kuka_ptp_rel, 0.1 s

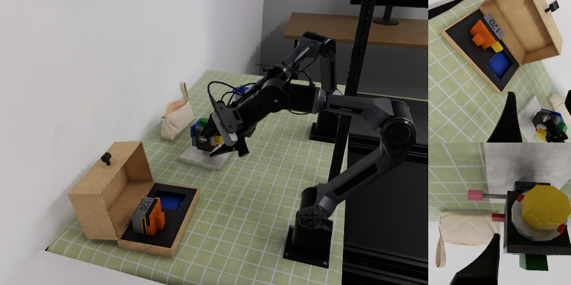R joints 56 112 -78 -53 49 -90, 360 -2 125, 71 -7 -70, 8 100 -3, 86. L joints 0 55 -52 0 48 -57, 264 303 259, 73 6 -68, 61 -52 60, 53. Camera 0 1059 745, 27 -81 -52, -95 -32 0

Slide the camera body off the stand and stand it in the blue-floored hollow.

R: GRIP(86.8)
L: GRIP(53.9)
